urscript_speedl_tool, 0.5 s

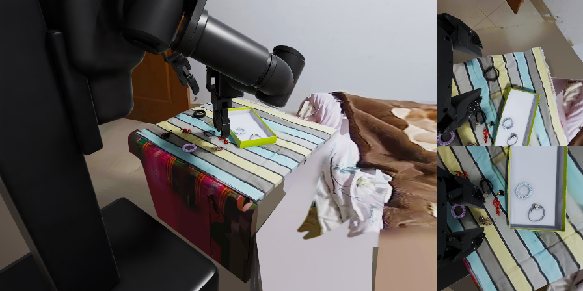R 11 559 963, 1 100 1, 30 1 -95, 48. L -115 504 1230, 30 94 18, 50 0 -86, 78. Camera 622, 0 54 84, 100 0 0

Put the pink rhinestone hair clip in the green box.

speedl(in_tool([-0.018, 0.014, 0.011, -0.02, -0.01, 0.05]), a=5) # right
rq_move(109) # right
speedl(in_tool([0.000, 0.000, 0.000, 0.00, 0.00, 0.00]), a=5) # left
rq_move(16) # left
